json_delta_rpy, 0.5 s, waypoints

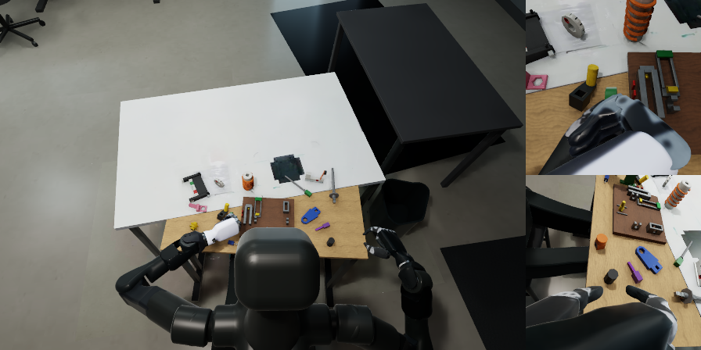R 296 -349 197, 24 70 -67, 95 -5 29, 25, tips -22 106 164, -24 151 181, -27 98 112, -47 103 114, -64 103 107. L 439 148 69, 70 -6 -71, -6 -100 2, 11, tips 47 114 157, 49 152 160, 42 111 103, 62 113 95, 77 117 89. Camera -90 27 1272, 52 -1 -85, -1 -100 0

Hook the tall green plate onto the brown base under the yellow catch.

{"right": {"position": {"x": 0.0, "y": 0.0, "z": -0.2}, "grip": 0.43, "thumb": {"thumb_x": 0.0, "thumb_y": 0.6, "thumb_z": -0.2}, "index": {"index_x": 0.0, "index_y": -0.2, "index_z": 0.0}}, "left": {"position": {"x": 1.6, "y": 2.7, "z": 24.2}, "rotation": {"roll": 0.6, "pitch": -0.1, "yaw": 0.6}, "grip": 0.00, "index": {"index_x": 0.0, "index_y": -0.1, "index_z": 0.0}}}
